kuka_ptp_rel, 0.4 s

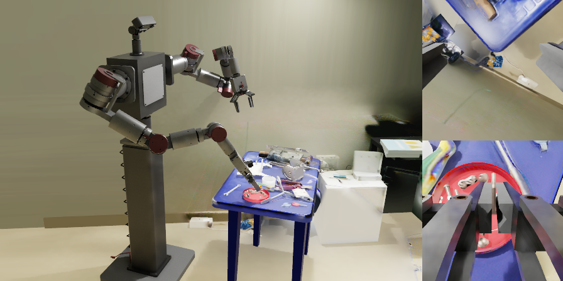R joints 150 -91 -113 -44 18 65 8, 578 -77 61, 52 25 -82, 44 -90 0, 4. L joints 34 49 -67 -124 -69 130 -28, 369 462 265, 28 0 -96, -64 -75 -19, 82. Camera 940 -1676 883, -32 88 -34, 94 34 0

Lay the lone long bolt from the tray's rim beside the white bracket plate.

R: PTP_REL {A1 0.19, A2 -0.46, A3 -0.12, A4 0.29, A5 0.06, A6 -0.16, A7 -0.40}
R: GRIP(0.0)
